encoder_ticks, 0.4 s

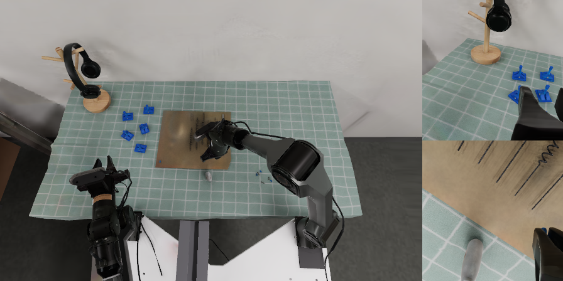R joints 50 117 -74 3 45 10, 255 4 57, 2 6 -100, 60 -80 -4, 4. L joints 17 1 -1 1 21 0, 169 355 206, 90 31 -31, 32 -95 -2, 26. Camera -39 16 910, 38 1 -92, 3 -100 0
2614,3375,1202,2080,2565,2161,4,2246,2058,2038,2055,2282,2043,26

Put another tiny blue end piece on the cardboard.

2687,3471,1029,2076,2635,2405,0,2246,2058,2038,2055,2282,2043,26
